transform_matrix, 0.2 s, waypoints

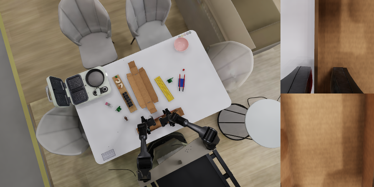R 313 -70 21, 4 10 -99, 100 0 4, 79. L 343 108 16, -2 -23 -97, -100 2 1, 15. Camera 401 135 1497, 13 -5 -99, -42 -91 -1
right matrix: -0.001 0.999 0.043 0.313 0.995 -0.003 0.097 -0.070 0.097 0.043 -0.994 0.021; gripper: 0.079
left matrix: -0.022 -1.000 -0.015 0.343 -0.973 0.025 -0.228 0.108 0.228 0.010 -0.974 0.016; gripper: 0.015

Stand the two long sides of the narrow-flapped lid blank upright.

right matrix: 0.001 1.000 0.017 0.305 0.997 -0.003 0.080 -0.071 0.080 0.017 -0.997 0.015; gripper: 0.076
left matrix: 0.006 -1.000 -0.011 0.343 -0.970 -0.003 -0.242 0.106 0.242 0.013 -0.970 0.032; gripper: 0.018
